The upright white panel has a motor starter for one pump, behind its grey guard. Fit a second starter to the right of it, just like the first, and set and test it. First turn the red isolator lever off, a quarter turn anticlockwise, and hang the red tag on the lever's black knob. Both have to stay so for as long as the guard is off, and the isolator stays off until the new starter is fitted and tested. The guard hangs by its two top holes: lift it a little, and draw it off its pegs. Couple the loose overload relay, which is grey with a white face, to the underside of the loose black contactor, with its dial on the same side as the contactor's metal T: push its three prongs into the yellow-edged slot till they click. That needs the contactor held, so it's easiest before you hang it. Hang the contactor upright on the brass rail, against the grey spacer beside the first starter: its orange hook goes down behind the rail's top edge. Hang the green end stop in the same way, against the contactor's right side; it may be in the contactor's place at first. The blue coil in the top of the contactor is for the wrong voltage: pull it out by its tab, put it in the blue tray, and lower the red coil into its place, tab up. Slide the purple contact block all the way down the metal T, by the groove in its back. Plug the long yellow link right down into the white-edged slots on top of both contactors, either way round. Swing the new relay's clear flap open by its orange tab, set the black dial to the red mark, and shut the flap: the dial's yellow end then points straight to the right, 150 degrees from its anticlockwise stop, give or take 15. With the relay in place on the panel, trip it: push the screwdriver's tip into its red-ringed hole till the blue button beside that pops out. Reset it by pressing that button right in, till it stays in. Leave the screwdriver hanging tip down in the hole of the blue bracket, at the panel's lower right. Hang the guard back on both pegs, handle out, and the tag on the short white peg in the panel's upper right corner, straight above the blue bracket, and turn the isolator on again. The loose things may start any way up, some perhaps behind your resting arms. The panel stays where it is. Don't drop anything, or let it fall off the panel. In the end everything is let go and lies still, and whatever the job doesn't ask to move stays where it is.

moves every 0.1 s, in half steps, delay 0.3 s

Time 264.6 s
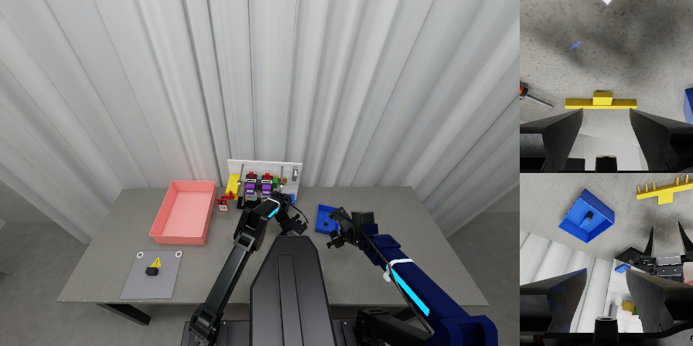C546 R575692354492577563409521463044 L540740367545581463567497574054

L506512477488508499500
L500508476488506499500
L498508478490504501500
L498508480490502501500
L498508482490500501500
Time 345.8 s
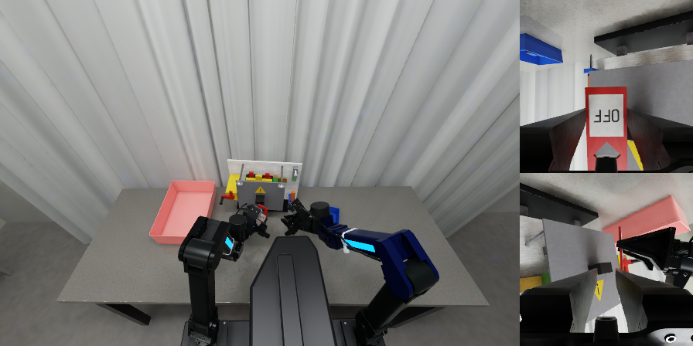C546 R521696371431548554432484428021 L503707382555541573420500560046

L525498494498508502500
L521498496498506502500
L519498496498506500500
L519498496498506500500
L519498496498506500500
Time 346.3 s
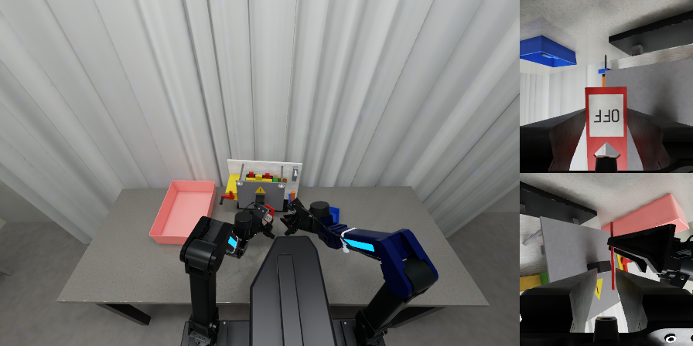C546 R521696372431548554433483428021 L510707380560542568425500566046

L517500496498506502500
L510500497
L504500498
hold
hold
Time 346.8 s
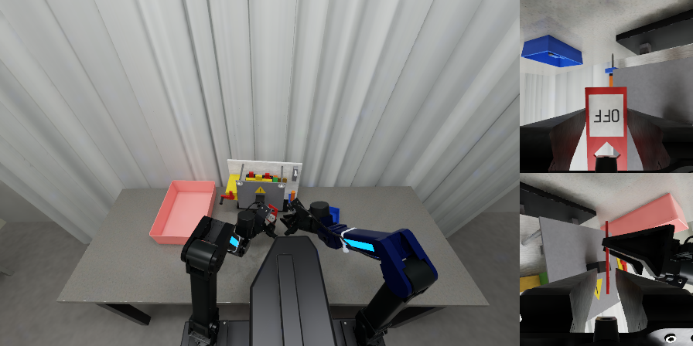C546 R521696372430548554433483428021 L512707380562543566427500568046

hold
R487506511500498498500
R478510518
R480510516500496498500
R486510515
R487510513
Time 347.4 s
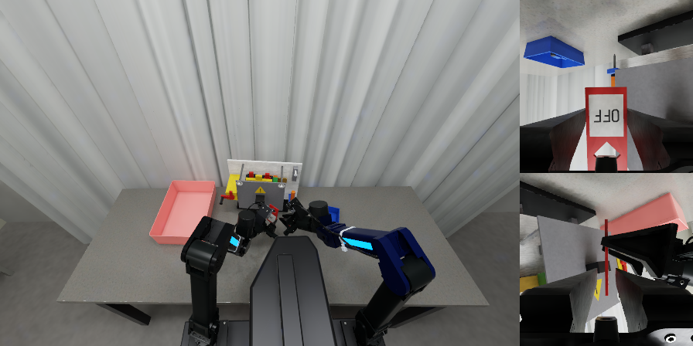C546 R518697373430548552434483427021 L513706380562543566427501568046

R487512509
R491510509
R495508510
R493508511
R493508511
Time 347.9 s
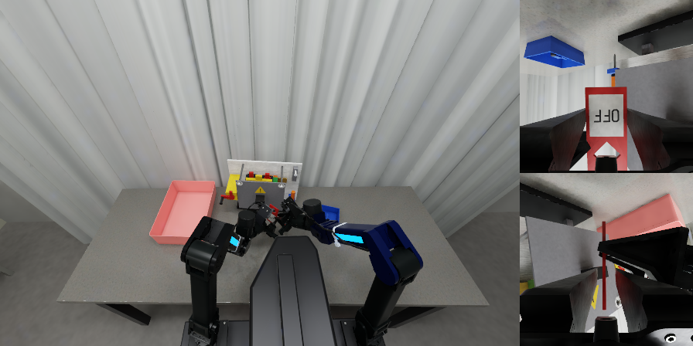C546 R515699375429548551435483426021 L513706380562543565427501568046

R493508509
R497506506500502500479
R502504502500502500479
R504502502500502498491
hold
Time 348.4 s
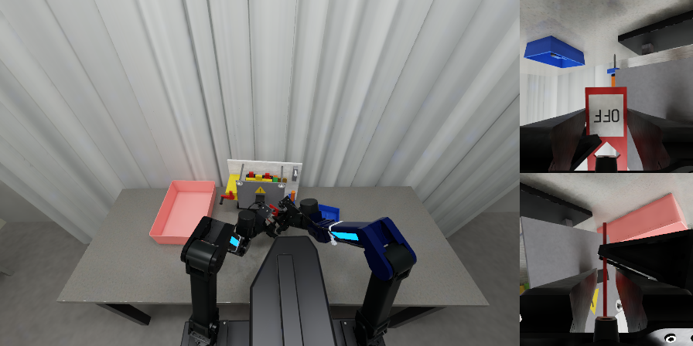C546 R513701377429548552435483426007 L513706380562543565427501568046

hold
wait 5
L500502500500500500514
L500500500500500500512
L500500500500500500508
hold
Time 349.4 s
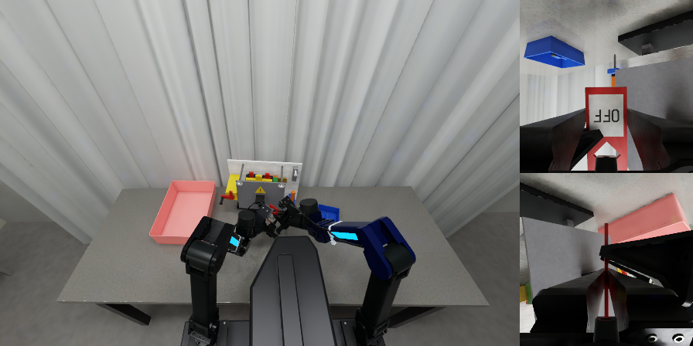C546 R513701377430548552434484426004 L513706380562544565427501568049

hold
hold
hold
hold
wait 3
L487492487
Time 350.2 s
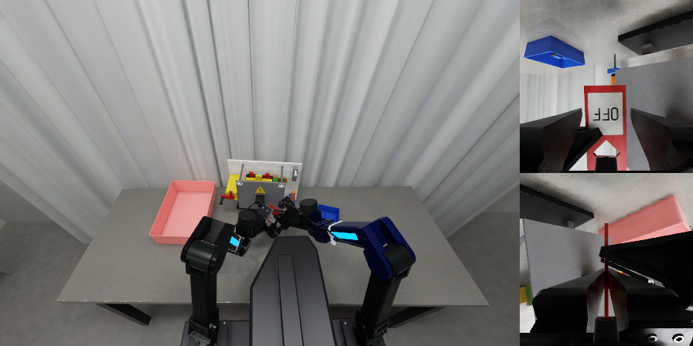C546 R513701377430549552434484426004 L513706380562543565427501568057

L475484473
L460478458
L453480449
L455484447
L455492445
L454500441
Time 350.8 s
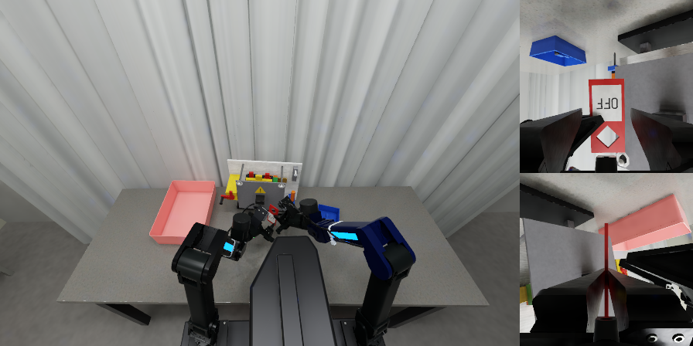C546 R513701377430549552434484426004 L507702372562543566427501568057

L470502459
L481500474
L482500476
L486502482
L495502493
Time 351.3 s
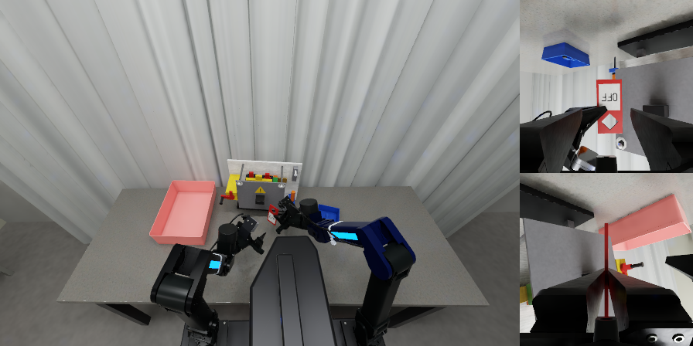C546 R513701377430549552434484426004 L498701361562543566427501569057

hold
hold
R504492484
R507484467502498498497
R511476447503494494497
R516472437501490492497
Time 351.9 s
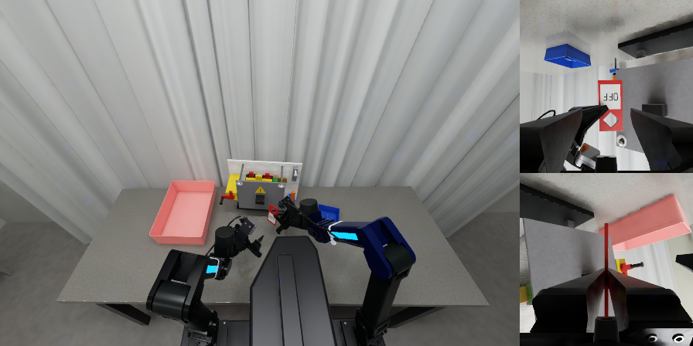C546 R514701377430548552434484426004 L497701360562543565427501569057

R518476440501490492497
R527472451501486492497
R539466456503482490497
R529476471501486492497
R528484505503486492497
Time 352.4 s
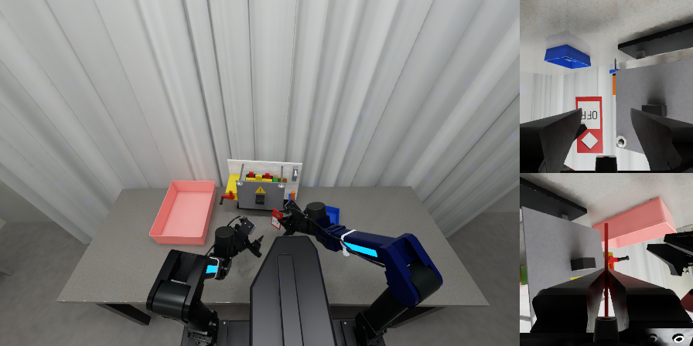C546 R518692365428549550439489422004 L497701360562543565427501569057

R533486534503486494497
R536484540504488496497
R528492543502486496497
R523498551500486498497
R524498561500488498497
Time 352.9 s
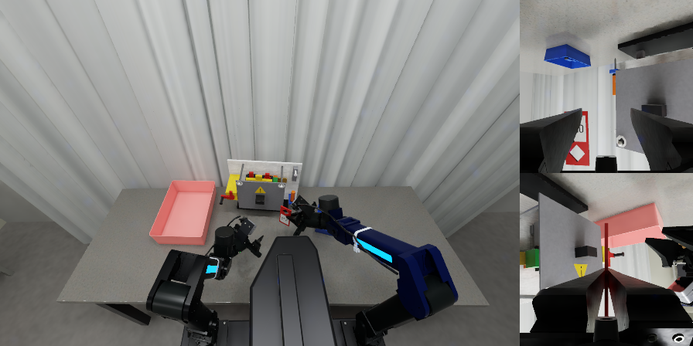C546 R527685369427550546445496417004 L497701360562543565427501569057

R514500536500492500497
R510500535500492500497
R513500550500492500497
R521502567500492500497
R512506537498494500497
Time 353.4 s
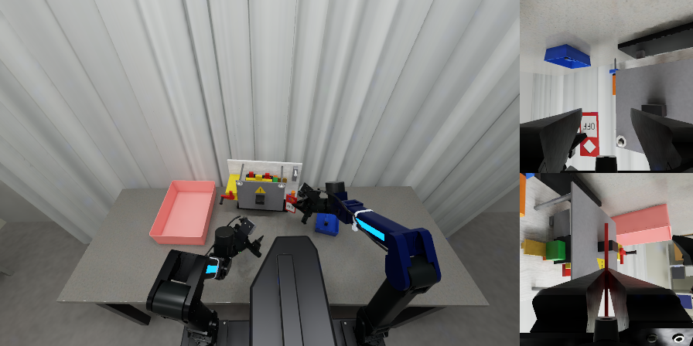C546 R532684383424550542451500413004 L497701360562543565427501569057

R508508535498494502497
R509504547498492502497
R514506558500494502497
R512508537498494502497
R505508529498494502497
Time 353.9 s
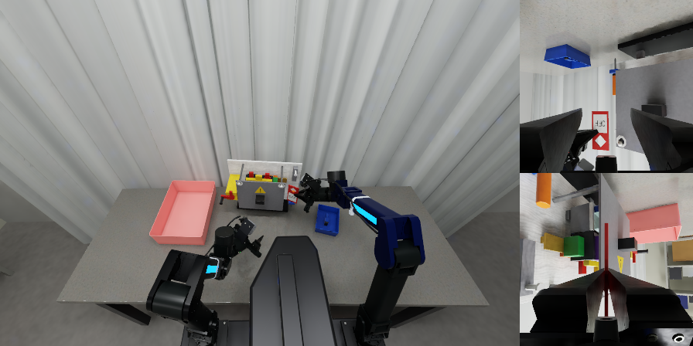C546 R537684398423549542453502412004 L497701360562543565427501569057

R502506524496494502497
R504506524496496502497
R502508516496496504497
R501508512496496504497
R501508510496496502497
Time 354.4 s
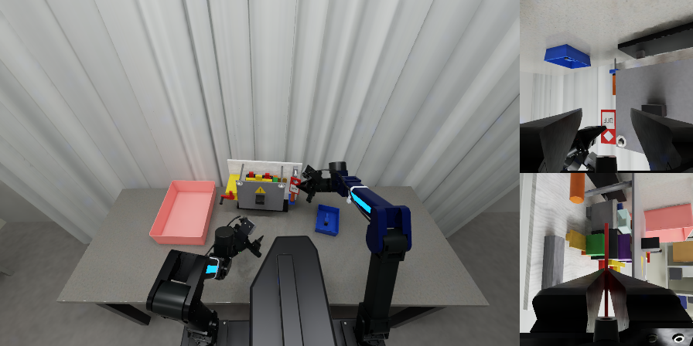C546 R539684406423548541455504411004 L497701360562543565427501569057

R499506510
R499508508
R499508508496498504497
R499508506496498504497
R498508502496498504497
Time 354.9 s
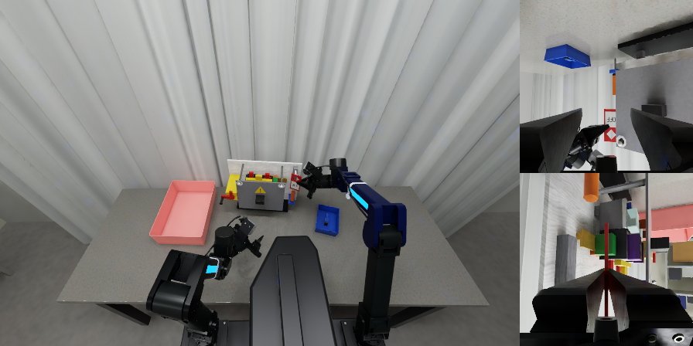C546 R540684410422548541456504410004 L497701360562543565427501569057

R496506496496498502497
R496506496496498502497
R496508496496498502497
R496508496494498501497
R496506496
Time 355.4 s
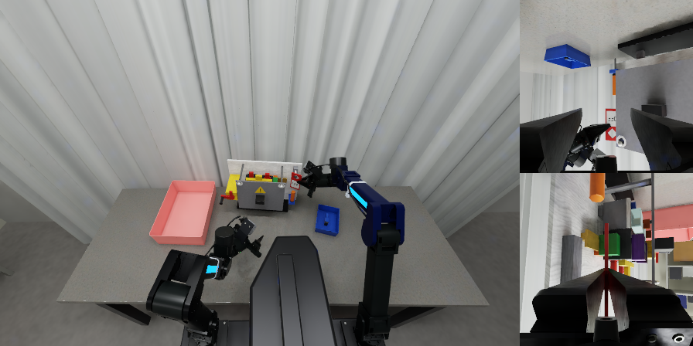C546 R541684411422548541456504410004 L497701360562543565427501569057

R498504496
hold
hold
hold
R499498510500498502497
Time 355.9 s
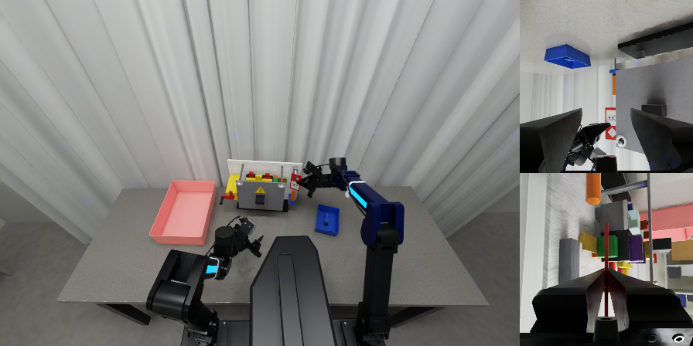C546 R540685411422548539456502410004 L497701360562543565427501569057

R500496520
R504498524
R506500525
R504502521
R502504516
R503506512
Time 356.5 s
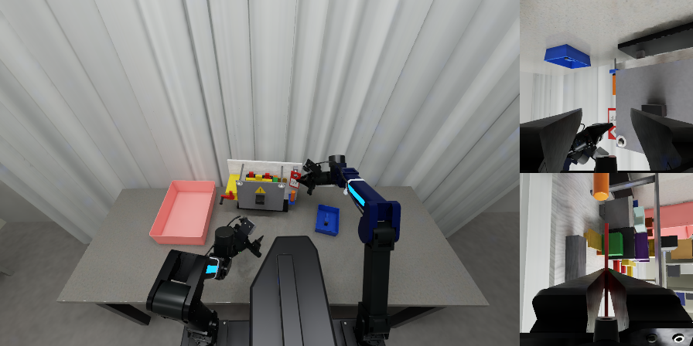C546 R541685416421547538457502410004 L497701360562543565427501569057

R503506512
R503510508
R502514502
R502512500
R502508502502500500522
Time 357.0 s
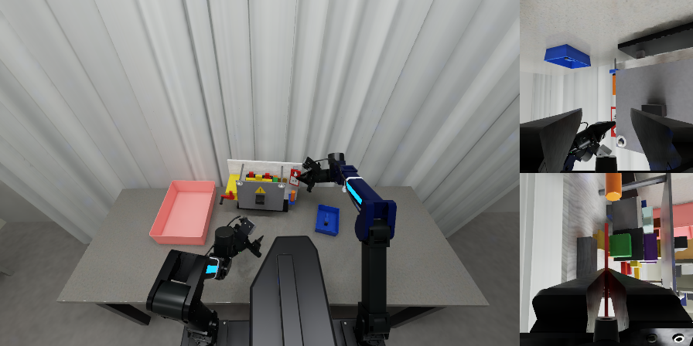C546 R541686418421548538457501410004 L497701360562543565427501569057

R502502502502500500522
R502502502500500500517
R502504500
R502504500
hold
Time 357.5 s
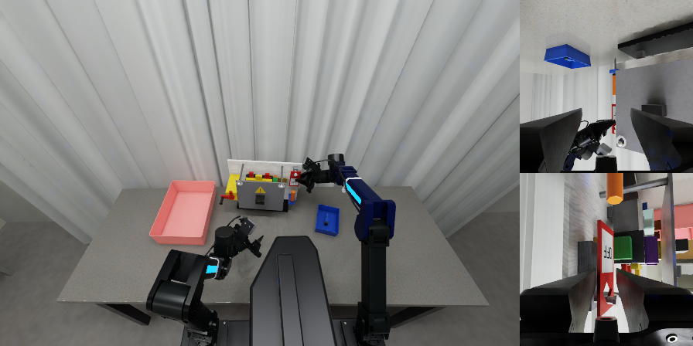C546 R541687418421547538458502409025 L497701360562543565427501569057

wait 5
R520494498 L494500503496494496500
R539486496 L487500509495488491500
R554470485504502496500 L478500516491482485496
R561460476507504495500 L474500519490478481500
R553456473507504493500 L474498519490478481500
R540456462509508489500 L476498520490478481495
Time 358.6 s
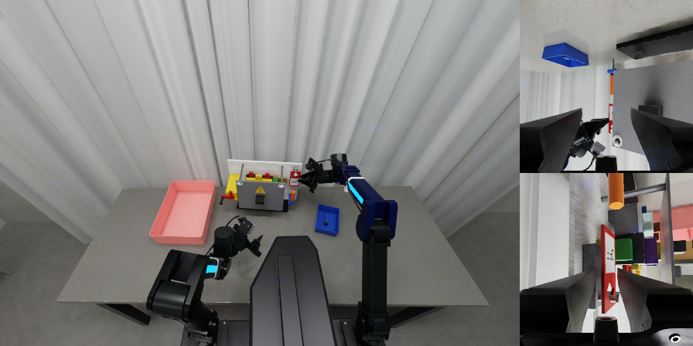C546 R549685417422549539456502410025 L494701361560542568423508564055

R532462447512512483500 L474498519490476479495
R527460451514512481500 L474498519492478479500
R529460453518514482500 L474498519492478479500
R534468445516518482500 L474498519492478479500
R534466441516518480500 L474498519492478479500
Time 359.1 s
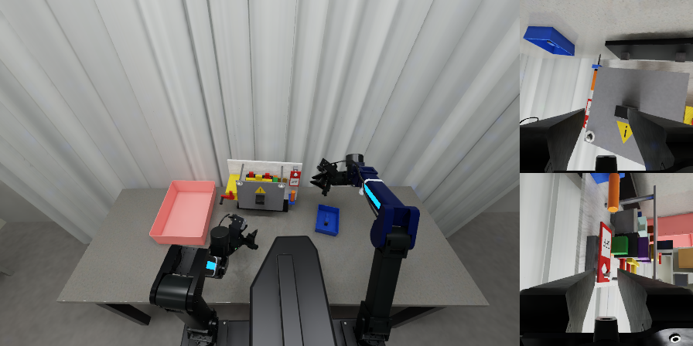C546 R557676406430553547451512414025 L489701366555539574417524550049

R524470466514514485500 L480498514495484485500
R524478464511514487500 L480498514495486485493
R529484449512516485500 L478498516496484483493
R535474435514518483500 L476498518494480479500
R524472460515514487500 L483496512495484485500
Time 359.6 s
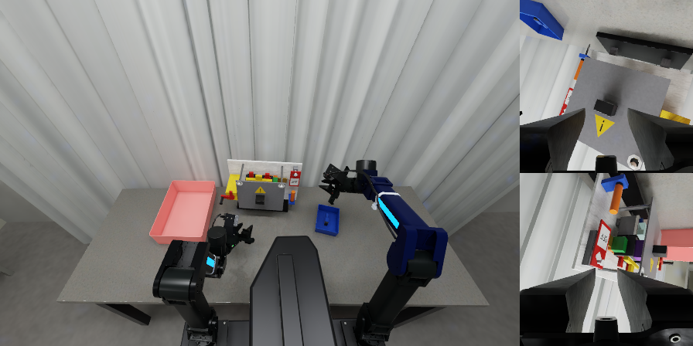C546 R563672395441556558445525420025 L485701369551536578415536538047

R524480460513514487500 L480496514495484485500
R530486447514518485500 L476498516496484481500
R533480433516520484500 L472498517496480479500
R526480458513516487500 L481498512498486484500
R526488458511516487500 L480496514498486484492
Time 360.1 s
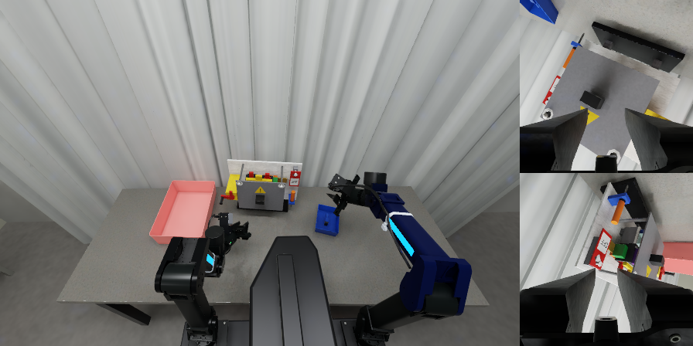C546 R569669381454557568440537429025 L480701372546534582417549527043

R532494445513520487500 L476498516496482481492
R535490433516522486500 L474498517496480478500
R526486458513516489500 L481498512498486484500
R526492458513516489500 L474496515498482480500
R532498445513520487500 L468496519497478474500
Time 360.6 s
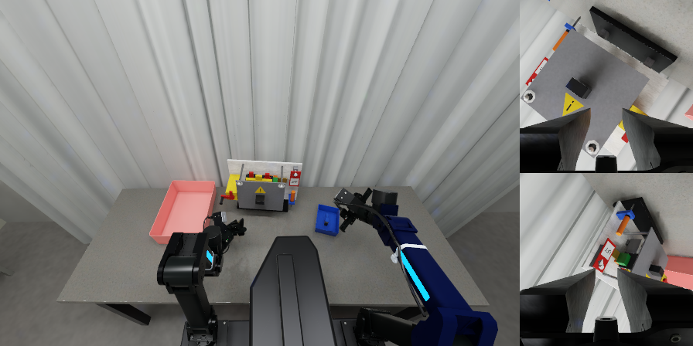C546 R575667366470555578436549441025 L476701375541530586423561516036

R524492458511516491500 L474498515496482478500
R521492472509512493500 L472498517496480476500
R517498474509512495500 L468498521497478470500
R512496481507508495500 L459498524498474464500
R507492495504506498500 L457496524498472462500
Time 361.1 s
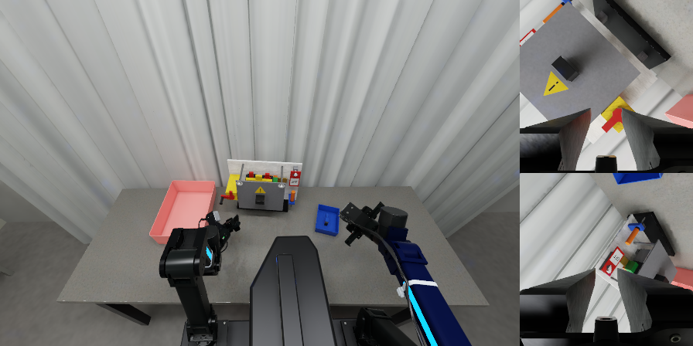C546 R580668356483551584435558452025 L470700379535526590435576503036

R504492500 L457494524500474462500
R504492498 L457496524500474460500
R502490498 L472498515501482474500
R502490498 L475498511500484476500
R502494500 L475498511502484476500
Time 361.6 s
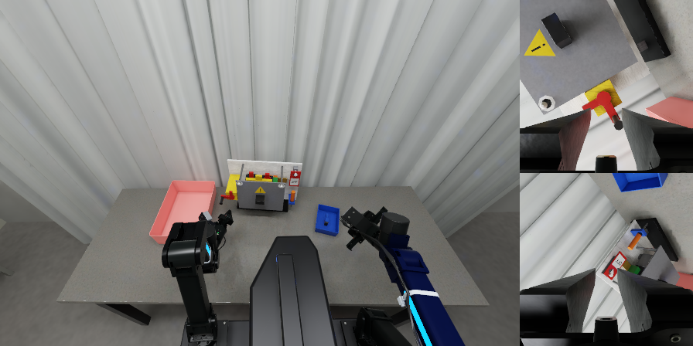C546 R581668355486550585434560454025 L462699385524519595459591492036

R502496500 L471500513502484476500
R502496500 L481498508502488484500
L483498506501490488500
L483500506501490486500
L481502508502490484500
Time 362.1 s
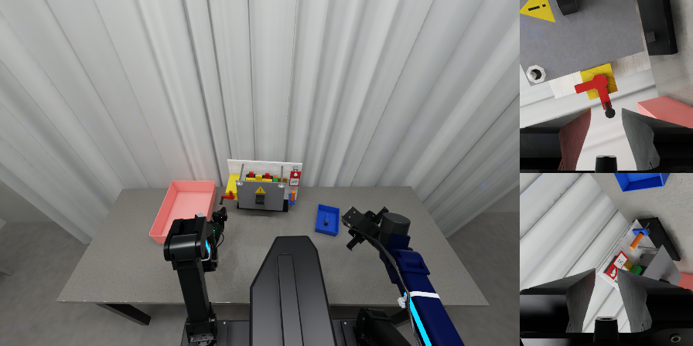C546 R581667354486550586434560455025 L458699387518515597474596490036

L481502508500490484500
L481500506501488486500
L485502505501490490500
L490504501501494494500
L494502499
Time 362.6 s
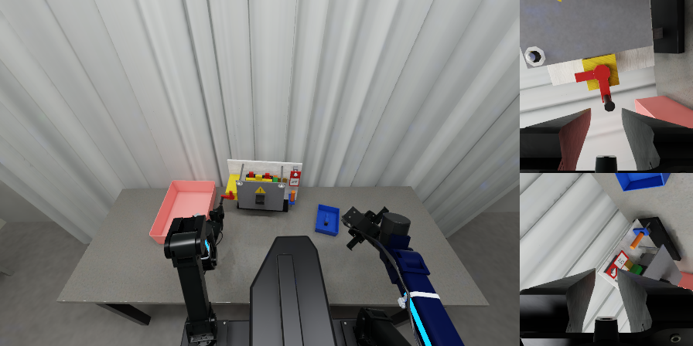C546 R581667354486549586434560455025 L455698389514513598485598490036

L494502497
L494502497
L496504498
hold
hold
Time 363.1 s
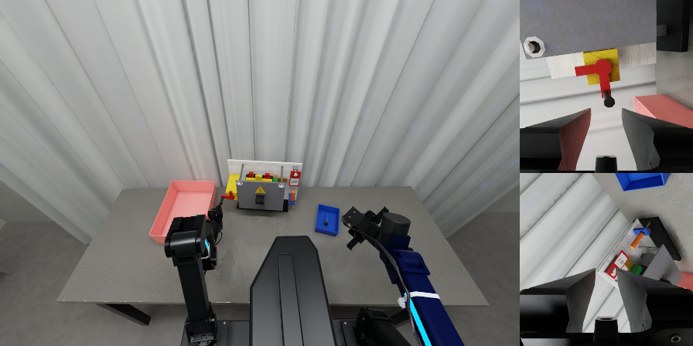C546 R581667354486549586434560455025 L454699389513512598487599490036

hold
hold
L502502518
L503504532
L503506526
L504510521
